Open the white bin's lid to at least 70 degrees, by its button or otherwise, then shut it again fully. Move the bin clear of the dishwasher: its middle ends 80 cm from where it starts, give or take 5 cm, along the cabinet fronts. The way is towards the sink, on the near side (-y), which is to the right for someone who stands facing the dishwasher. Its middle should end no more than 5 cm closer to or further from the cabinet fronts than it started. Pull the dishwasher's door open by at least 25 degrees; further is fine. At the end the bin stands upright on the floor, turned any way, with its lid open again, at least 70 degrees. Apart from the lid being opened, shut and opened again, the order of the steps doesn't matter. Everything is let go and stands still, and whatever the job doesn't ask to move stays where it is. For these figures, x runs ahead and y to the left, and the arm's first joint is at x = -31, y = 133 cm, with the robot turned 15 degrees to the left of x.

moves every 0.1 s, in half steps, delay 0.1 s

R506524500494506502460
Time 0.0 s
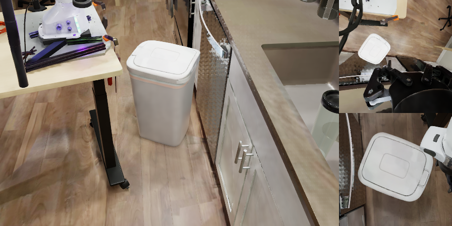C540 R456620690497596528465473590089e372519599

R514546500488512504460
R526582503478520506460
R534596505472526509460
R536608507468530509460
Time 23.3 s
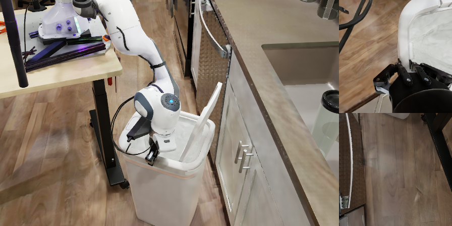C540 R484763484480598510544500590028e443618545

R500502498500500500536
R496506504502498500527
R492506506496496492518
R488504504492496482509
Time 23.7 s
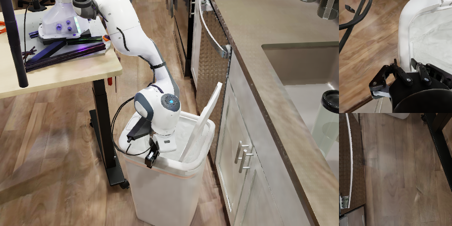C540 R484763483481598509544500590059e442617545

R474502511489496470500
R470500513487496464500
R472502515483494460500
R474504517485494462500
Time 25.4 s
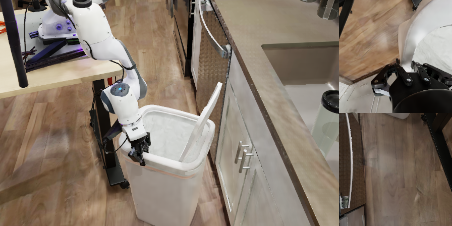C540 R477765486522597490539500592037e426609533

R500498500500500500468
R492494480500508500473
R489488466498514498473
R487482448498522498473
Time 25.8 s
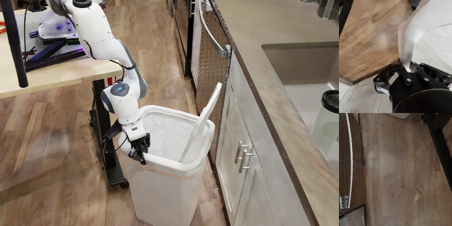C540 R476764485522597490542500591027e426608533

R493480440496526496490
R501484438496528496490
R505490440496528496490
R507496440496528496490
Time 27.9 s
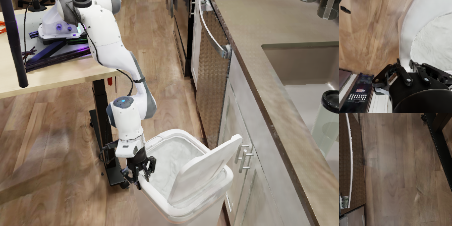C540 R477763453517595472585500552040e432620539

R498478512500498500540
R490454516500500500535
R487426524502500500526
R489416528502500500517
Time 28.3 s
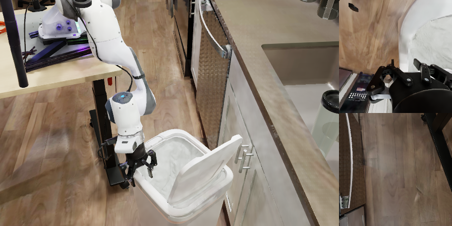C540 R476757455517595472585500553076e433613538

R499412530506494504508
R509412534510488508500
R535404533518480514500
R547398533522474518500
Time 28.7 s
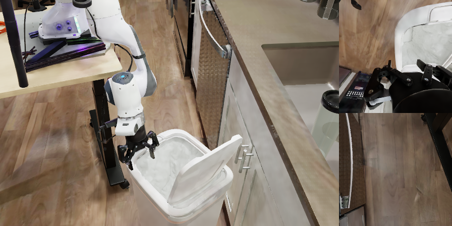C540 R478738460515596478581501558089e435591537

R551404529522476518500
R547412525520478518500
R532440519516482514500
R524454513512486510500
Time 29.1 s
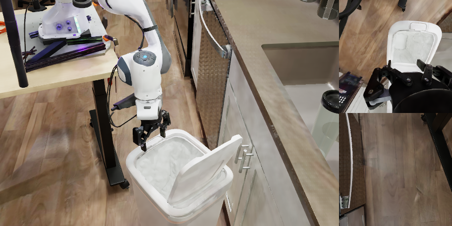C540 R488718466505600494570501571089e439576543

R508482506506494504500
hold
R498504502
hold
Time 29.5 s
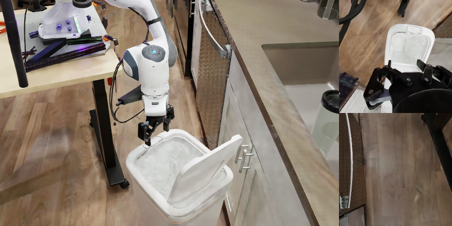C540 R490714467502600498567500574089e440574544

hold
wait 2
R508486520500496498500
R515472540498494498500
R524450571498490496500
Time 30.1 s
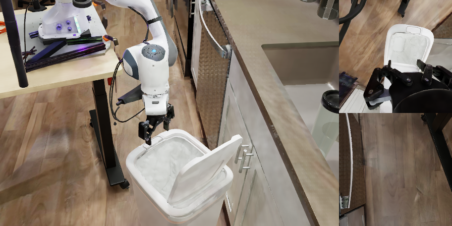C540 R491713469503600498566500575089e440571545

R528438589498488496500
R530432599496488496500
R530430599496488496500
R532434601496488496500
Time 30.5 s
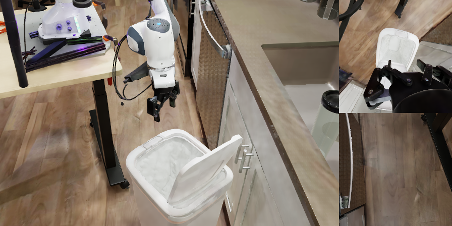C540 R498700487506600497559499581089e440555554

R532434601498486496500
R530438603496486494500
R530442607496486494500
R528452611496488496500
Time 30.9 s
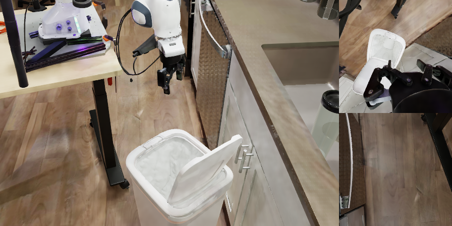C540 R506686509511599496549499587089e438541567

R527456613498488496500
R527464615496486494500
R525470615496486494500
R523480619496486494500
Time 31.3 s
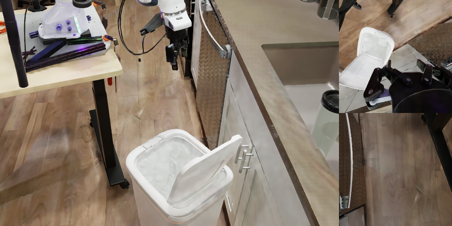C540 R512677533515599495540499592089e435532580

R525482621496486494500
R521490619496486494500
R521496621496486494500
R523500619496486496500
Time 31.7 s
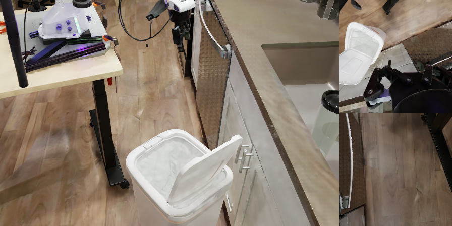C540 R517674559520598495529499596089e434527591

R521500619496486496500
R521498619496486494500
R521500621496486494500
R521502619496486494500
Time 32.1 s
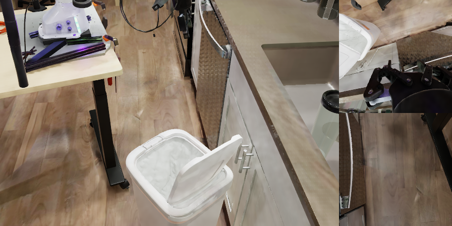C540 R522674585524597495517501599089e436526601

R525500619496486494500
R525502617496486494500
R527504617496486494500
R535508617496488494500
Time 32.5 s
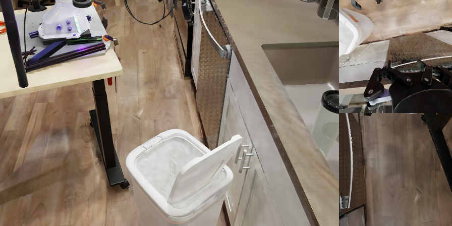C540 R526674612529596496505502600089e438528614

R539514615496490496500
R548520611496492496500
R552522609498492498500
R554524601498494498500
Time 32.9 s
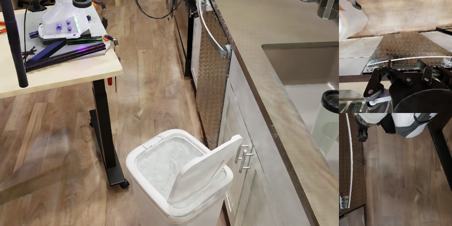C540 R534677637532595497497504600089e441533628

R552526595498494498500
R540520573
R531516553498498498500
R518504518
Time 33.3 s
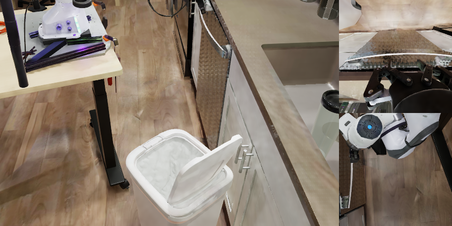C540 R543681655534594498493505600089e446540637

R506502504
hold
hold
hold
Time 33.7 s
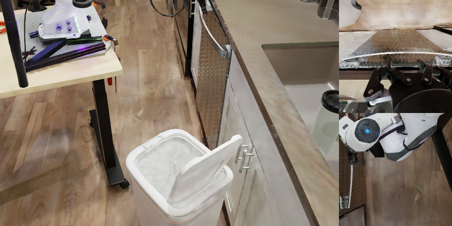C540 R544682657534594498493505600089e447542639

hold
R514524498
R526548495
R536570493
R534572495500498500500
R526562501
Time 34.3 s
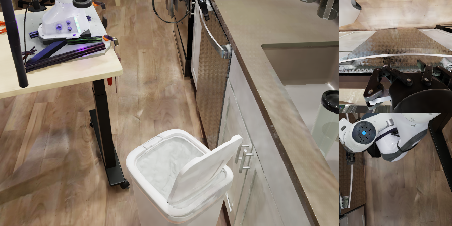C540 R548692655534594497493506600089e453550640

R520556502
R508550502
R502544500
R488526500
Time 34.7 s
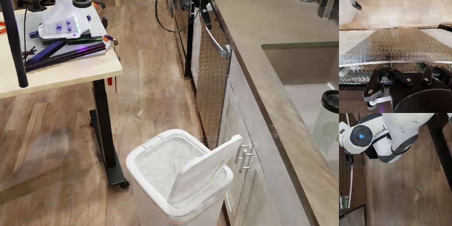C540 R551703655534594497492506600089e459559642

R472516499
R448512497500500504500
R432514494500500506500
R422514492500498508500
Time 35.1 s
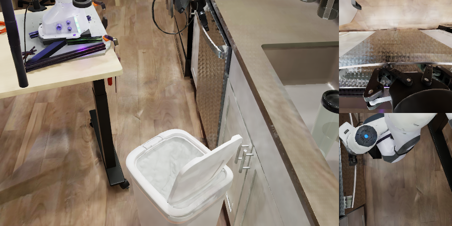C540 R546705655534594498492505600089e458559643

R420512492498500510500
R418512492498500510500
R414514492498500510500
R424514492500500506500
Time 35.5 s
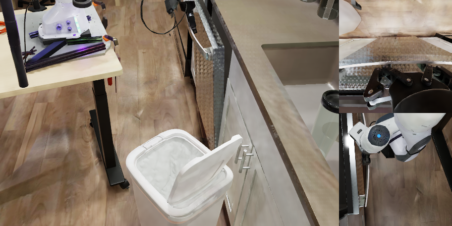C540 R531708653528596497492506599089e455555644

R438514493
R466486495
R482462498
R488426498
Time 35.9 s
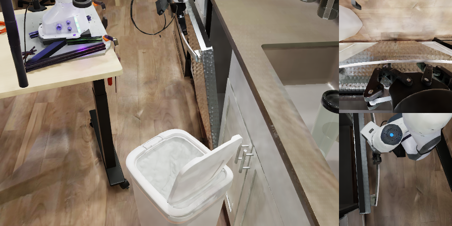C540 R521707652527596497492505600089e451551645

R486410496
R494414498498500504500
R504424500498500508500
R550450503498498522500
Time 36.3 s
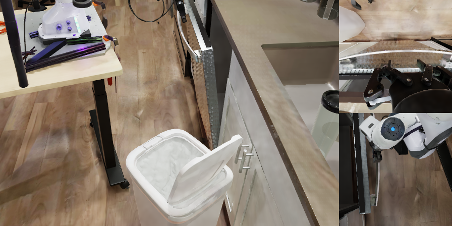C540 R520690652525597497492506600089e443539640

R584466506497498532500
R612482507497500538500
R602496516497500538500
R567530524497500526500
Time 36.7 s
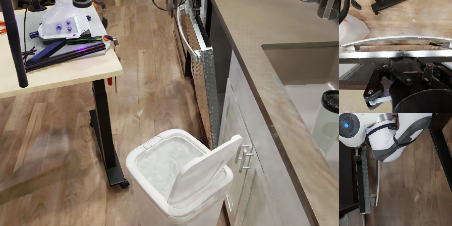C540 R536683652504600494490506599089e448540631

R550548511500500512500
R516568502
R504566502
R482540500
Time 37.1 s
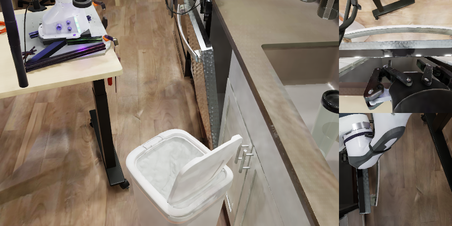C540 R544693654495600493490506599089e458552633

R466518499
R452502497
R440506495
R424516492
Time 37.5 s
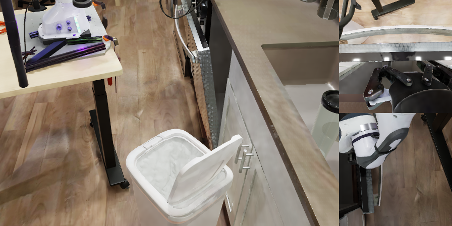C540 R537697654496600494490506599089e458551634

R410518490
R394522490
R390524488
R396528488
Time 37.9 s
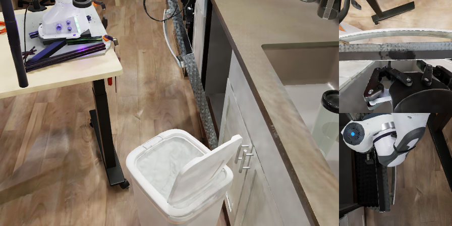C540 R519701652495600494490506599089e453546634

R398530488
R406530490
R414530490
R428528492
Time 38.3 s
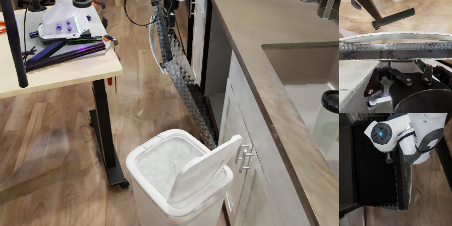C540 R499707650495600494490506599089e450543637

R436528493
R444526495
R448524497
R470514497
